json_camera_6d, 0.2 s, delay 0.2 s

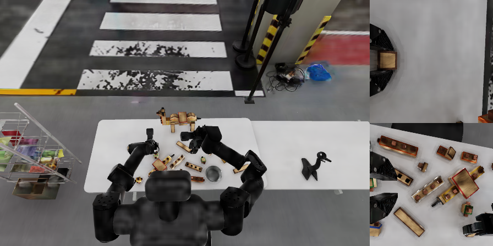R 46 176 1306, -28 54 79, -16 -84 52, 21. L -248 172 1553, -5 4 100, 100 -6 6, 31. Camera 1429, 2 -53 -85
{"right": {"position": [0.046, 0.176, 1.306], "rotation": [-0.947, -0.020, -0.322, -0.158, -0.841, 0.517], "gripper": 0.021}, "left": {"position": [-0.248, 0.172, 1.553], "rotation": [-0.059, -0.998, 0.039, 0.997, -0.057, 0.056], "gripper": 0.031}}

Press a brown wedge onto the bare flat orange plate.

{"right": {"position": [0.046, 0.176, 1.306], "rotation": [-0.947, -0.020, -0.322, -0.158, -0.841, 0.517], "gripper": 0.021}, "left": {"position": [-0.245, 0.162, 1.526], "rotation": [0.003, -0.999, 0.038, 1.000, 0.004, 0.018], "gripper": 0.016}}
